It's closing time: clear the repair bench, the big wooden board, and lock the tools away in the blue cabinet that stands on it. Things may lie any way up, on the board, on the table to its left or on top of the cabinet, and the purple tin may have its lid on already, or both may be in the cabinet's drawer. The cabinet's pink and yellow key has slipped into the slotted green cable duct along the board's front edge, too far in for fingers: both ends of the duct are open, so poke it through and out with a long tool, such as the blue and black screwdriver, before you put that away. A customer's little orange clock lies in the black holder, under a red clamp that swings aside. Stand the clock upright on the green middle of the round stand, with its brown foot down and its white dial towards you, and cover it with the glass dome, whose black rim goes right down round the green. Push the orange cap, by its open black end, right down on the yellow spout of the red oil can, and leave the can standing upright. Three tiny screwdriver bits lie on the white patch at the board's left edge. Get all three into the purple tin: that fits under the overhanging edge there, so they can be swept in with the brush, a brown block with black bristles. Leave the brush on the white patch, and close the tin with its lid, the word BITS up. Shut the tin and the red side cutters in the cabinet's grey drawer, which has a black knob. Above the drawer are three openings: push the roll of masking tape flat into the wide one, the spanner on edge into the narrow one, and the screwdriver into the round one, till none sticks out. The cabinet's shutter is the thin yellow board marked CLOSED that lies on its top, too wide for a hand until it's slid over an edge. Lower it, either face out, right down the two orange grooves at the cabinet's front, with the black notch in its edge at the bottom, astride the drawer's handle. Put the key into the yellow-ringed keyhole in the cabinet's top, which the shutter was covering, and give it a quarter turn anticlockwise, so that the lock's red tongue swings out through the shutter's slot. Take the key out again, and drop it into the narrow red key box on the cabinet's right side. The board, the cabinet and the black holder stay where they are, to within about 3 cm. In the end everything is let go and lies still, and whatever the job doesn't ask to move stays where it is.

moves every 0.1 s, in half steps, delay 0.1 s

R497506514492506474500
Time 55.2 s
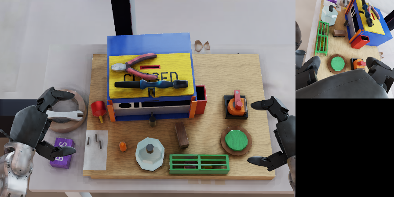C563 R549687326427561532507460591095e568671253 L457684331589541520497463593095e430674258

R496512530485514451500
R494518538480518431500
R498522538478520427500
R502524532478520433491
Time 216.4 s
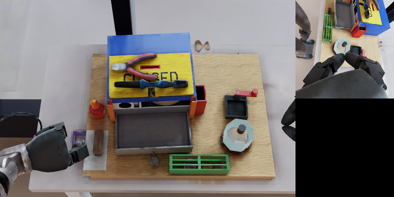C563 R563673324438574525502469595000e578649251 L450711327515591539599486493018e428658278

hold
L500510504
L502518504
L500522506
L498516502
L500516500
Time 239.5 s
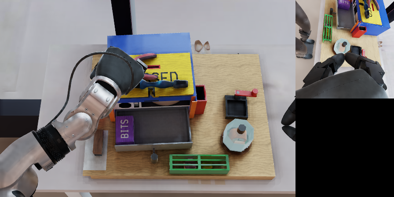C563 R563673324438574525502469595000e578649251 L482677350498599511567493574025e442652294

L482510541485452487500
L481504521494474494500
L488500507498492500500
hold
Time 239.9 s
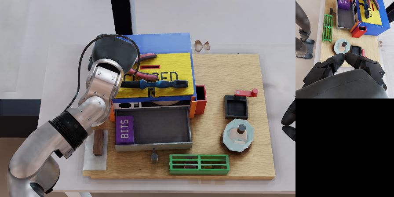C563 R563673324438574525502469595000e578649251 L480679356503600503545496589025e450652297

hold
L502496500
hold
hold
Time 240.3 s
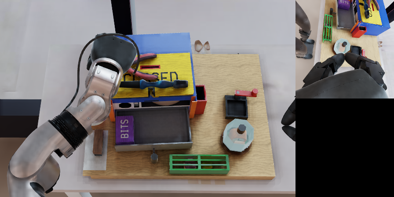C563 R563673324438574525502469595000e578649251 L479678357503600503544496590025e450652298

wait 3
L519494517
L534488534500502500500
L524492531
L507518524
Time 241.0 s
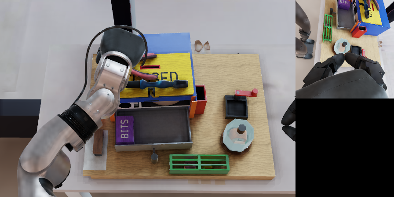C563 R563673324438574525502469595000e578649251 L485676360504600504546495589025e455651299

L509532519
L515534519
L509526517500502502500
L499516512
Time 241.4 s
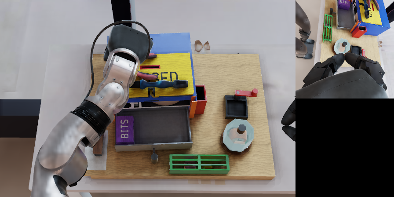C563 R563673324438574525502469595000e578649251 L488680363504600503546496589025e462651300

L498508506
L496510502
L498516500
L500520500
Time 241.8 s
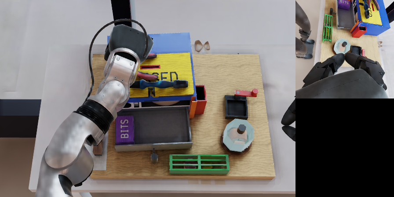C563 R563673324438574525502469595000e578649251 L487682364504600503546495589025e464651300

L498524498
L498524498
L498524500
L498522500
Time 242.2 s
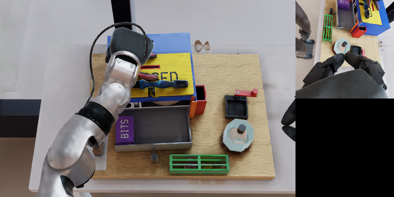C563 R563673324438574525502469595000e578649251 L488684364504600504546495589025e465652300

L496516498
L496510498
L498508498500500502477
L496508498500500502477
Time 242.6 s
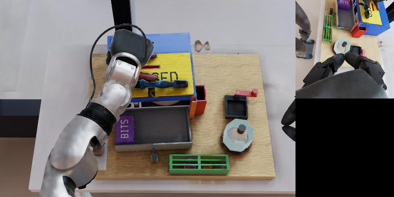C563 R563673324438574525502469595000e578649251 L488686364504600504546495589021e466652300

L498508498500500502486
L498506498498500502494
L496508496
L496508496
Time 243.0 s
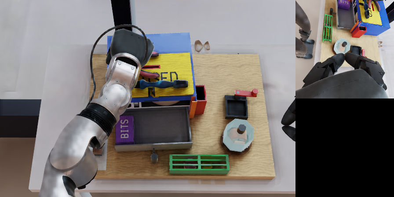C563 R563673324438574525502469595000e578649251 L488686365504600505546494589007e465652300

L498508496
L498508496
L496508496
L498508496
L498506496
L498508496
L500508498
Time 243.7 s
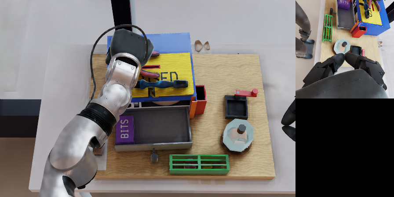C563 R563673324438574525502469595000e578649251 L488686364503600505546494589000e465652300

L500506498
L498506498
L500506498
L500506498
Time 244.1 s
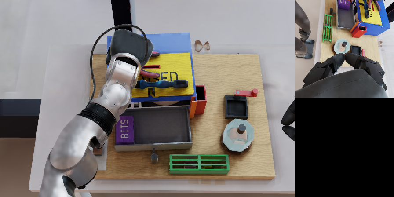C563 R563673324438574525502469595000e578649251 L488686364503600505546495589000e465652300

L500504500500500500522
L502500500500500500522
L502480500500500500518
L500462498500500500514
L500446498500500500511
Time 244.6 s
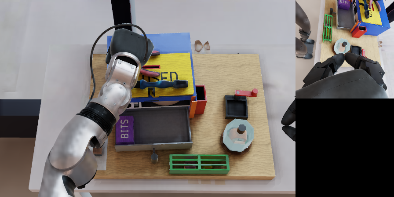C563 R563673324438574525502469595000e578649251 L487685364503600503546496589011e465652300

L504430502504502498508
L504446506506500498507
L504466506506500496506
L506480506506500496506
